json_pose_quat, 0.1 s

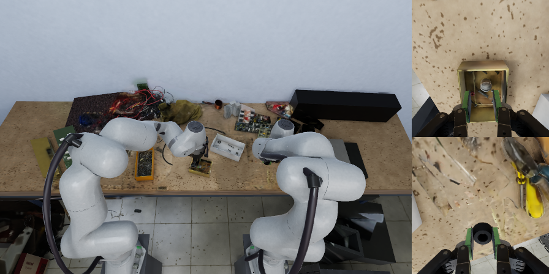R 443 -384 90, 0 0 -100, -42 -91 0, 31. L 440 0 68, -2 0 -100, 97 -26 -1, 36. Camera -153 -31 1262, 54 -1 -84, 0 -100 1
{"right": {"position": [0.443, -0.384, 0.090], "rotation": [0.001, -0.977, 0.213, 0.001], "gripper": 0.031}, "left": {"position": [0.440, 0.000, 0.068], "rotation": [0.004, -0.794, -0.608, 0.007], "gripper": 0.036}}

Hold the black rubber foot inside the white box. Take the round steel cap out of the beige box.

{"right": {"gripper": 0.000}, "left": {"position": [0.443, -0.010, 0.053], "rotation": [-0.002, -0.794, -0.608, 0.001]}}
